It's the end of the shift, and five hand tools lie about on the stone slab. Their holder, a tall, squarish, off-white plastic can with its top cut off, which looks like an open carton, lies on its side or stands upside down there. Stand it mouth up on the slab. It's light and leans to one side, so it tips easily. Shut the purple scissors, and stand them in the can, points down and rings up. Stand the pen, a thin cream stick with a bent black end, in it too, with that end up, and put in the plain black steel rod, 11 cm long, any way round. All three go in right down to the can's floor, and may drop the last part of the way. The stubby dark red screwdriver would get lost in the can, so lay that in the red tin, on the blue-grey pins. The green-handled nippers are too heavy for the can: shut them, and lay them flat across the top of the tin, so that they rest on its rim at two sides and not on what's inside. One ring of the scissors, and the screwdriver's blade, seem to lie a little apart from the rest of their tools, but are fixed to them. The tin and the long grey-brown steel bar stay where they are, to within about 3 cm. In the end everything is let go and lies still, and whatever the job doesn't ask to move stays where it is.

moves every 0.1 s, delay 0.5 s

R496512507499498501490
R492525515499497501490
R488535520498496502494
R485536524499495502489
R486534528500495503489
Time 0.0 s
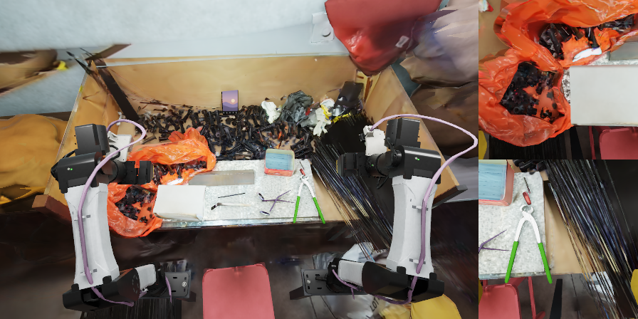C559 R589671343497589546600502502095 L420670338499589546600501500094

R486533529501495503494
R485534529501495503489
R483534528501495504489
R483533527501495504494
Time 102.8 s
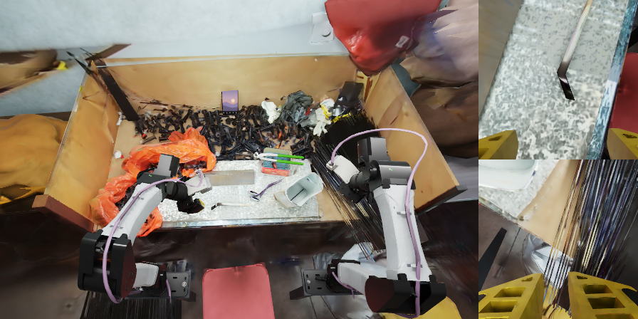C559 R586689333501596529578481559015 L470722338555583511527495404053

R510497508506517524500 L504501494499503497500
R510498508506516525500 L504501493498503497500
R511498508506517525500 L503501494498502498500
R512498507506517525500 L502501496
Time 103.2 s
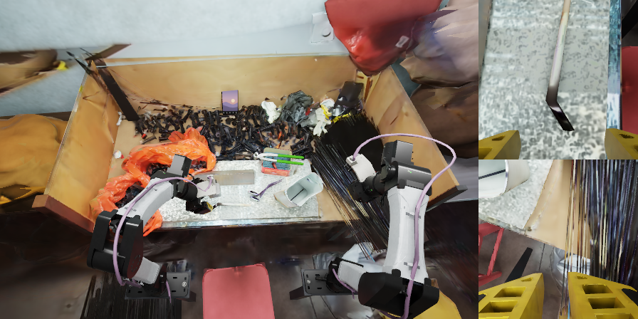C559 R592689332490594533592496540015 L475727338558581506512499401051

R505497508505511519500 L501501497
R504497507505510518500 L500501498
R504497507505509517500 L499501498
R507497506505511518500 L499501499
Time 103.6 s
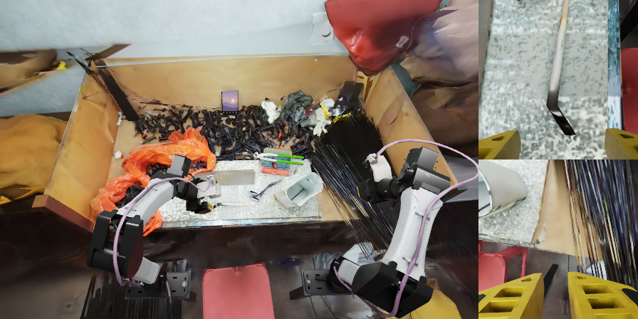C559 R598689332480589540597513520015 L476727338560580505510499400051

R505498506504508514500
R502498506504506513500
R502497506504506513500
R505497506504508514500
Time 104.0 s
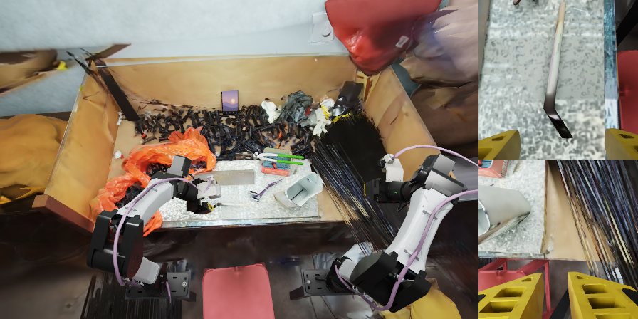C559 R602688332474585546596526507015 L476727337561579504509498400051

R507498505504509515500
R505497505504507513500
R501497505504504510500
R499497505503502508500
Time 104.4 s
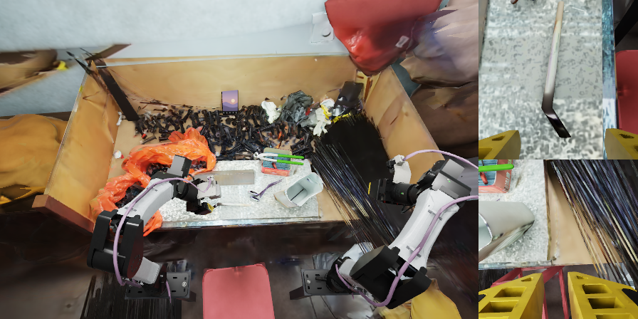C559 R604688332471582550594534499015 L476727337561579504509498400051

R498498505503501507500
R498498505503501506500
R499498505503500506500
R499498505503500506500
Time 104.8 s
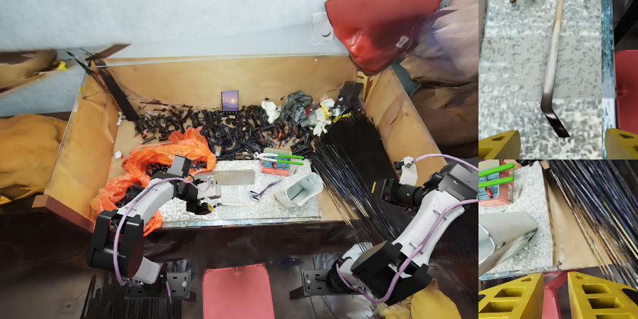C559 R607688332469579553591541492015 L476727337561580503509497400051

R499498504502500505500
R499498503502500503500
R499497501
R500498500
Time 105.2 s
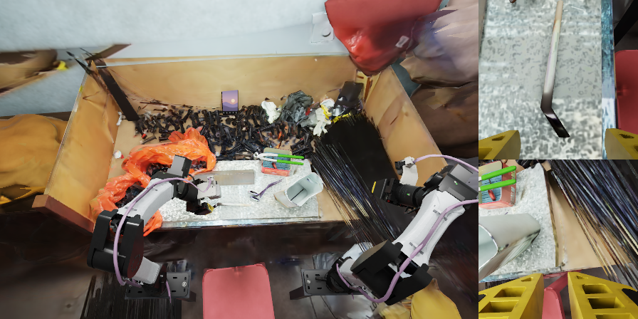C559 R606688333468578554590543492015 L476727337561580503509497400051

hold
hold
hold
L502514503500499496500
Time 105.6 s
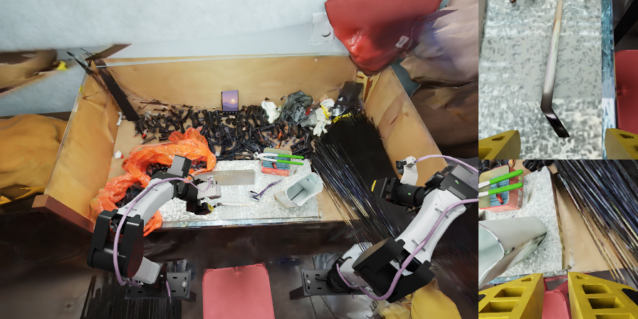C559 R606688334465576555588547492015 L476727337561580503509497400051

L504526504501499493500
L505527503501499493500
L506525503501499492500
L508516508504499492500
L508515509504499491500
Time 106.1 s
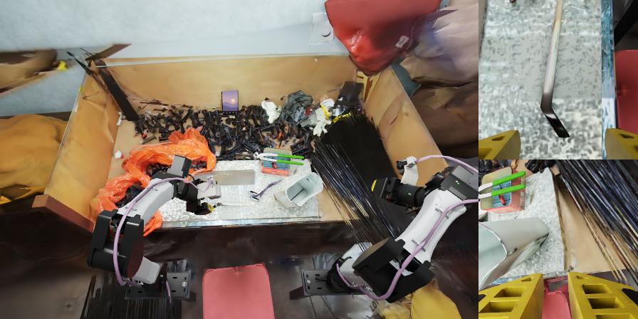C559 R606688334464575555588548492015 L476727337561579504509498400051

L506512506502499493500
L506509505502499494500
L507506503501499495500
L507507501501499496500
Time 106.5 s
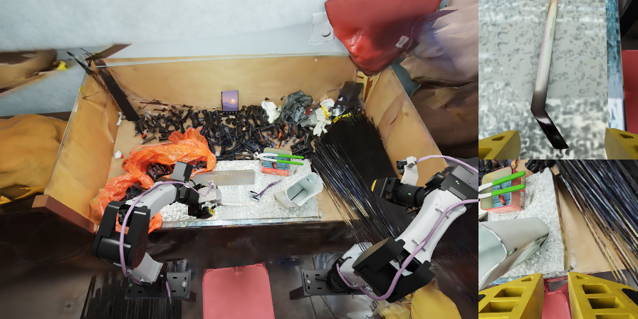C559 R606688334464575555588548492015 L477737337564577503509496400051

L506505499500499497500
L505505499
L506506498
L507508498
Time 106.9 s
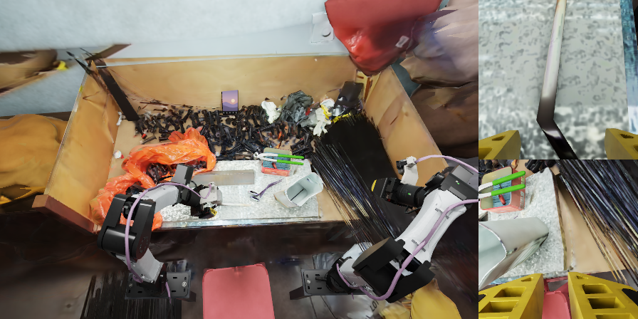C559 R606688334464575555588547492015 L478741339567574504509498400051

L506509496
L505505497
L503504497
L501504496
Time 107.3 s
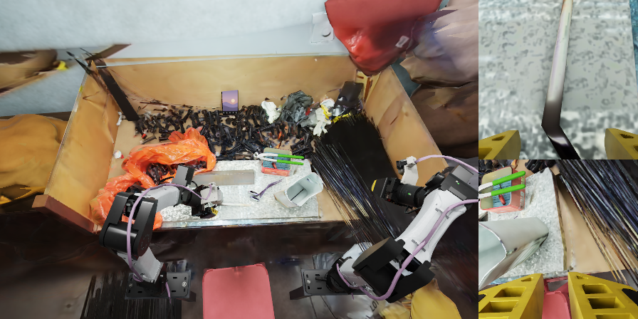C559 R606688334464575555588547492015 L479742339567574506510499400051

L501504495
L501504495
L501504495
L500504495
